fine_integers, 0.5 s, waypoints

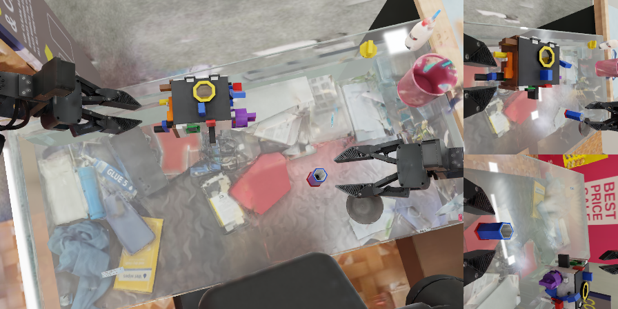R 257 -221 63, 20 84 -50, 97 -23 0, 47. L 449 145 136, -11 -72 -68, -99 16 0, 26. Camera 167 23 961, 20 -5 -98, -24 -97 0
25726,-22096,6342,-17929,-14168,-10393,4699,44905,14455,13581,15766,-18484,6900,2576

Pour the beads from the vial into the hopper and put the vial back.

25462,-22311,5955,-17974,-14099,-10370,4729,44950,14764,13490,15784,-18434,6905,2548
